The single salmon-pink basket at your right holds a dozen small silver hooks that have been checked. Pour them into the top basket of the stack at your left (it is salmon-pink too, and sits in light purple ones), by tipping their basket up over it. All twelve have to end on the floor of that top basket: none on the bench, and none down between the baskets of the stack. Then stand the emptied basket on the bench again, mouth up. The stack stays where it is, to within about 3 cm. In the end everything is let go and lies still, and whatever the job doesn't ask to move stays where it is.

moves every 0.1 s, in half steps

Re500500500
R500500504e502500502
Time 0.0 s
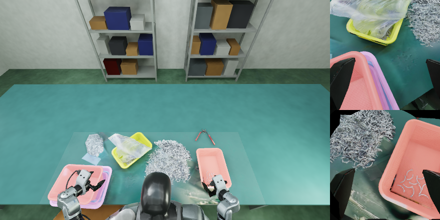C548 R566719313467558574592503539082e566718250 L412703312542558569586498449082e420692248

R499502510502498498500e502498504
R496504516502498496500e504498504
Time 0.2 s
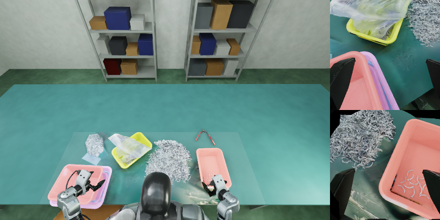C548 R566720314467558575592503539082e566718250 L412703312542558569586498449082e420692248

R493502523503496494500e507496507
R491502527503496492500e509494511
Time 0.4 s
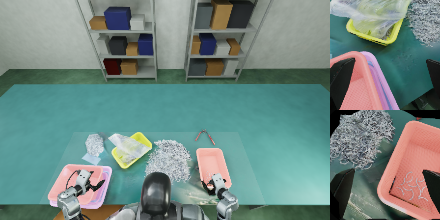C548 R565720316467558575592501540082e567718251 L412703312542558569586498449082e420692248

R488504531505496493500e511494511
R488506535505496493500e509494511
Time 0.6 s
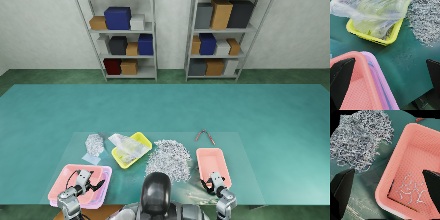C548 R565721319468558575591499540082e568717252 L412703312542558569586498449082e420692248

R483504538507496493500e511494513
R481504542507496493500e512492516
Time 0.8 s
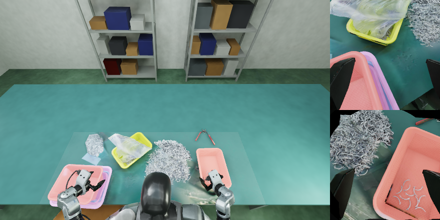C548 R563721322468557576591496541082e568717253 L412703312542558569586498449082e420692248

R479504542509496493500e512492516
R477504544509496493500e512490518
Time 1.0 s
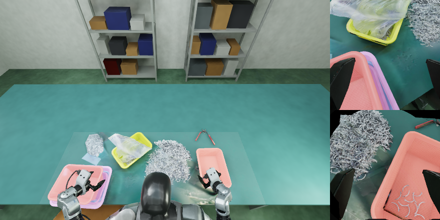C548 R562722325469556577591493542082e569716254 L412703312542558569586498449082e420692248

R475504543509498495500e512490520
R473504543507500495500e514490520
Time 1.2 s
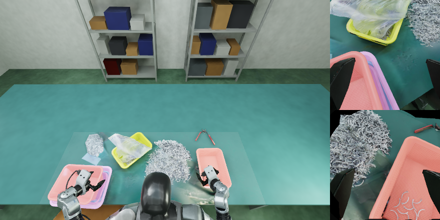C548 R560723329470555578590491542082e570715256 L412703312542558569586498449082e420692248

R471506539506502497500e514488520
R471508537506504497500e512488520
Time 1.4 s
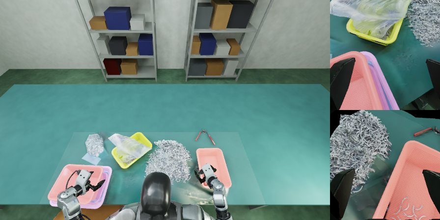C548 R558724332471554579591489541082e571715257 L412703312542558569586498449082e420692248

R472510533506504497500e510488517
R474510531504506496500e512488520
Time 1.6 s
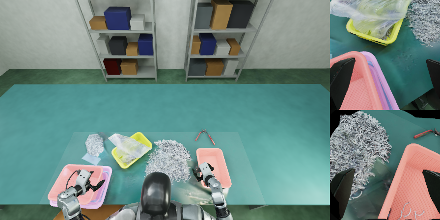C548 R556725335473554580591487539082e572714259 L412703312542558569586498449082e420692248

R477512527502508498500e512486520
R479514524502512498500e512486521
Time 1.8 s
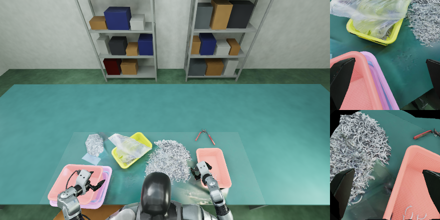C548 R554726337476554581592486536082e573712260 L412703312542558569586498449082e420692248

R482516518500514498500e510486519
R486516514498516498500e510486519
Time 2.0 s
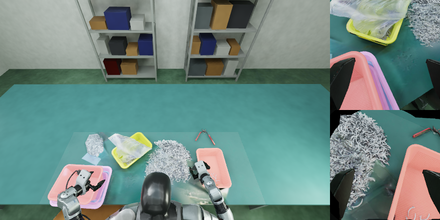C548 R552728339481554582594485532082e574711262 L412703312542558569586498449082e420692248

R491518509496516498500e510486519
R498522504495518495500e508486517
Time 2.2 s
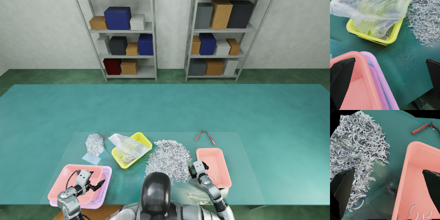C548 R552730339485556582595485527082e575710263 L412703312542558569586498449082e420692248

R502522500493518493500e508486517
R506522497491520493500e508486517
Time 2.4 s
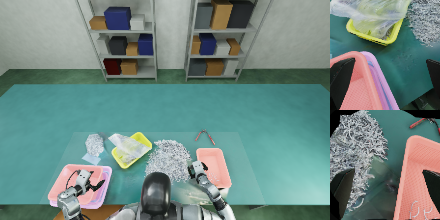C548 R552733339491558581596483522082e575709264 L412703312542558569586498449082e420692248

R509522493491520493500e506486517
R513522489491520491500e507486513
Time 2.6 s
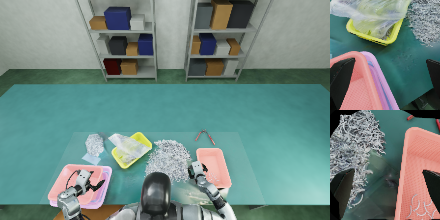C548 R553735338496561579597482518082e576708265 L412703312542558569586498449082e420692248

R516518488491520489500e505486513
R518516486489520489500e505488513
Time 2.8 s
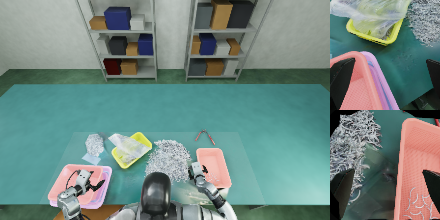C548 R554737337505564577597479512082e576707266 L412703312542558569586498449082e420692248

R518514484489518489500e505488513
R520514484491516489500e503490510
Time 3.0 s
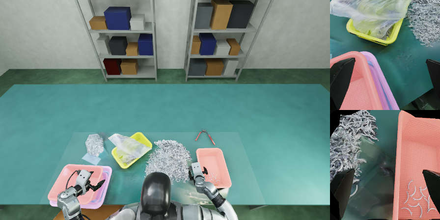C548 R556739335511567574597476508082e577706267 L412703312542558569586498449082e420692248

R520510486491514489500e503490508
R518506488493512491500e503492508
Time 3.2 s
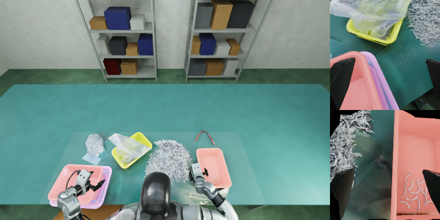C548 R557741333516569571596473505082e577706268 L412703312542558569586498449082e420692248

R513502489495510491500e503492508
R511500493497508494500e502494504
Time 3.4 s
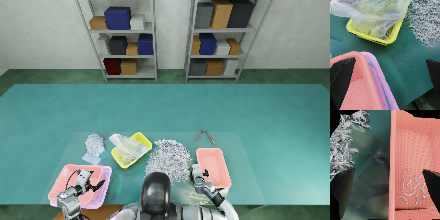C548 R559741332519570569596471502082e577705268 L412703312542558569586498449082e420692248

R508498499499506494500e502494504
R504494502e502496504
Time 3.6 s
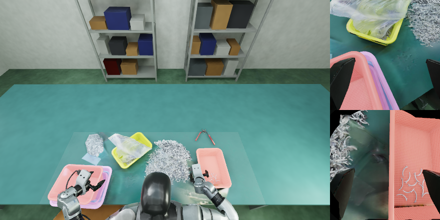C548 R559742331521571568596470501082e577705268 L412703312542558569586498449082e420692248

R504492504
R501490506
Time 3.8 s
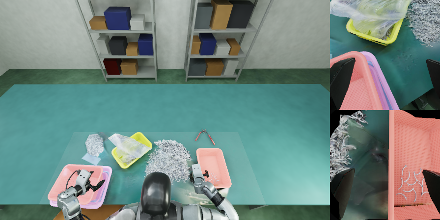C548 R559742331522571567595470501082e577705269 L412703312542558569586498449082e420692248

R501490506
R501490506
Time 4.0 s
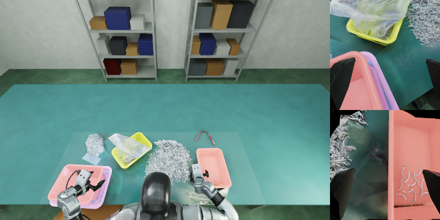C548 R559742332522570568595470501082e577705269 L412703312542558569586498449082e420692248

R502494504
R502494504
R502494504
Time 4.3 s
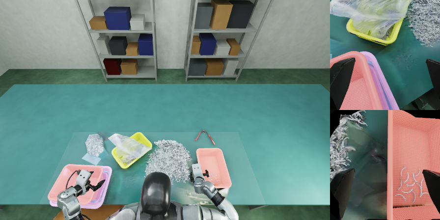C548 R559741332522570568595469501082e577704269 L412703312542558569586498449082e420692248

R500496502
hold
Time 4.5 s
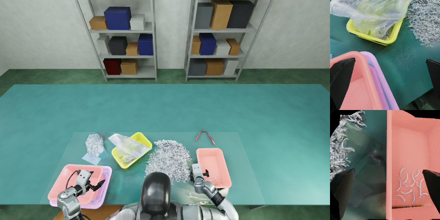C548 R559741332522570568595469501082e577704269 L412703312542558569586498449082e420692248

hold
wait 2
R502506500500500500484 L497496490502496500500
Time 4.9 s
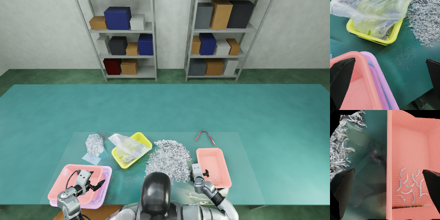C548 R559741332522570568595469501079e577704269 L412703312542558570586498450082e420692248

R504510500500500500484 L492492479506492501500
R506516501500500502491 L491486473508490501500
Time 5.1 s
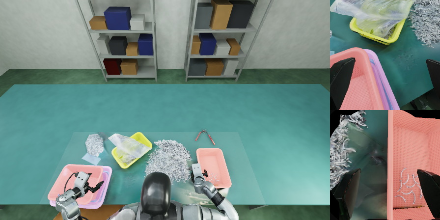C548 R559741332521569569595470501067e577705269 L410703310539557572588499453082e421693246

R508518499 L495488477506492501500
R506516497500500500487 L495488477506492501500e517490472
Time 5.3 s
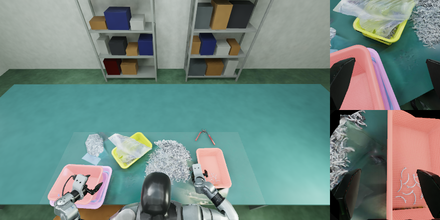C548 R560742332521569569595470501064e577705268 L410702308537556574590499456082e422693244

R504516496500500500487 L495488475506492501500e520488468
R504516498498500500493 L493482473510490503500
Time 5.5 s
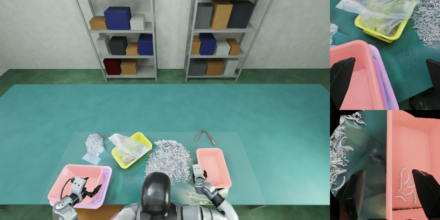C548 R560743332522569569595470501055e577705267 L409702305535555575591499458082e424692242

R504516498 L495480477512492503500
R504516496 L493482473510490503500
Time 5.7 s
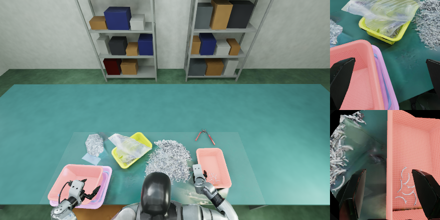C548 R561744332521569569595470501055e577706267 L408700303532553579592500462082e425692240

R504516498 L493484473508490503500
R502514498 L496488479506492501500
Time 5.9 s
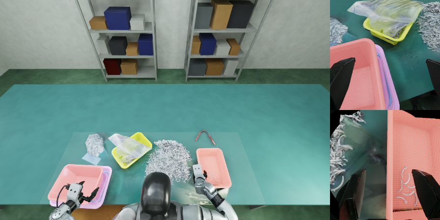C548 R561745332521569569595470501055e577706267 L407699300528550582594502466082e427693237

R504514496500502502491 L496488479506494501500e521488478
R504514496500502502491 L495488475506492501500e523486477
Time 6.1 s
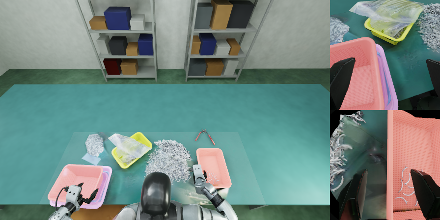C548 R561746332521569569595470501049e576707267 L407698298527550583595502468082e429692236

R504516496498500502495 L491486471508490501500
R504514498 L491486473510490501500
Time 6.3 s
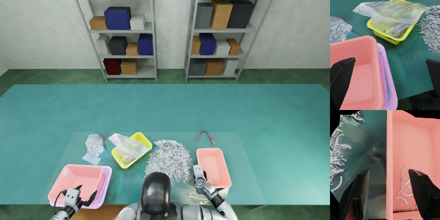C548 R562746332521569569595470501046e576707266 L406698295524548585596503471082e431692234

R502518496 L491484473510490503500
R504518496 L491484473510490503500
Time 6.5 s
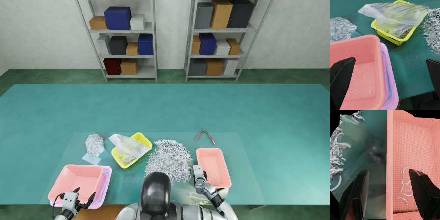C548 R562747332521570569595470501046e576707266 L405697293520545587597504475082e433693232

R502516496 L494486479506492501500
R504514496500502500494 L495486477506492501500e520488484
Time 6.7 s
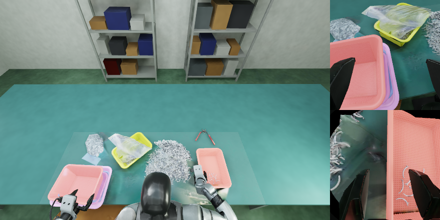C548 R562748333521569569595470501045e576707266 L405696291518544588597505478082e434693231

R502514496500502500494 L493486475506490501500e522486484
R503516494 L489486471508488501500
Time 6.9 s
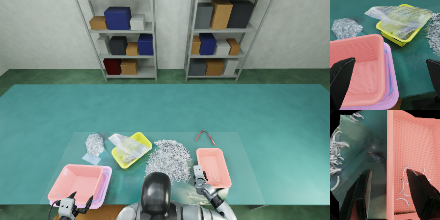C548 R562749333522569569595470500041e576708266 L404695288515542589598505481082e436692230

R503516494 L489486473510490501500
R502516496 L489486471508490501500
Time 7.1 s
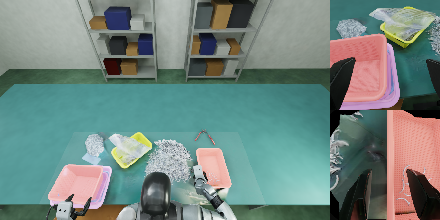C548 R563750332522569569595470500041e576708265 L403694286512540591599505485082e438692229

R502516496 L491484471508490503500
R502514496 L493486477506492503500
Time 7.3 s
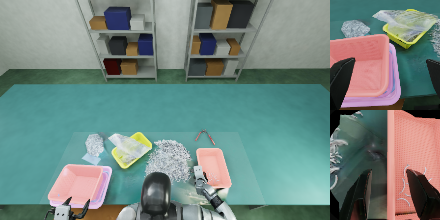C548 R563750332522569569595470500041e576708265 L402693283508538592599506488082e439692228

R502512496498500500495 L493486477506492503500e519488490
R500512496498500500495 L493486475506490503500e521486488
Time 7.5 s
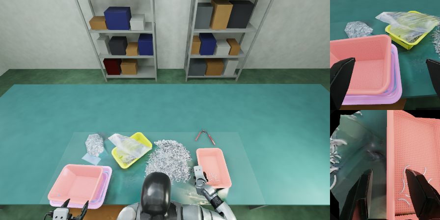C548 R563751332522569569595470500037e576709265 L402692281506536593599507491082e440692227

R500514496 L491486471508488501500
R500514496 L489486473508488501500
